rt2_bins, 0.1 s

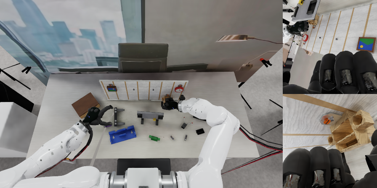R 539 -191 83, 65 -3 -76, -4 -100 0, 56, tips -36 -111 199, -23 -183 201, -19 -118 105, -9 -115 98, 5 -116 88. L 368 193 279, 3 -86 -52, 99 -5 15, 71, tips -51 106 204, -37 193 200, -13 122 113, 1 121 103, 13 122 90. Camera 22 -5 1233, 45 1 -89, -2 -100 -2

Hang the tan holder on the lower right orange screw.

0 128 128 128 128 128 128 94 128 128 128 128 128 128 128 128 128 128 128 128 128 128 128 128 128 128 128 128 128 54 128 128 128 128 128 128 128 128 128 128 128 128 128 128 128
